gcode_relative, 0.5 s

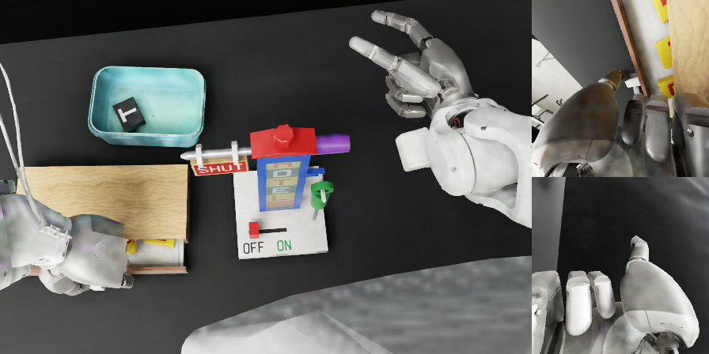R 573 -141 182, 55 84 -5, -64 46 61, 95, tips -62 -45 198, -63 -160 196, -24 -79 96, -4 -83 91, 16 -88 80. L 346 270 24, -3 26 -97, 14 -96 -26, 16, tips -41 82 194, -42 107 195, -25 76 99, -5 79 94, 14 82 84. Camera 191 54 871, 31 -5 -95, -17 -99 0

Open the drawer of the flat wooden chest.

T2 G91 G1 X-27.8 Y5.1 Z0.2 A0.0 B0.0 C0.0 S11.0
